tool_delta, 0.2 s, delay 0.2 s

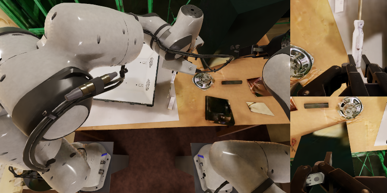R 361 459 335, -2 89 46, -100 -4 3, 89. L 128 672 411, -1 100 0, -95 -1 30, 18. Camera 833, -4 93 38, 100 4 0

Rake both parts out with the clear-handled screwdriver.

L433593497496493476482
